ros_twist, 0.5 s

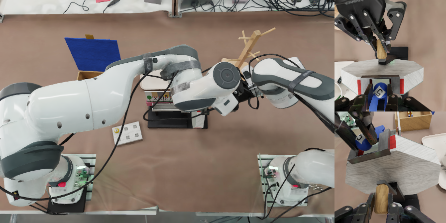R 281 -181 204, -12 67 -73, 98 -1 -18, 23. L 264 -104 278, 21 0 -98, -98 2 -21, 25. Camera -43 27 1046, 32 1 -95, 0 -100 -1

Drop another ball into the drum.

right_twist: {linear: {x: 0.000, y: 0.000, z: 0.000}, angular: {x: 0.00, y: 0.00, z: 0.00}}
right_gripper: {position: 0.000}
left_twist: {linear: {x: 0.000, y: 0.000, z: 0.001}, angular: {x: 0.00, y: 0.00, z: 0.00}}
left_gripper: {position: 0.004}
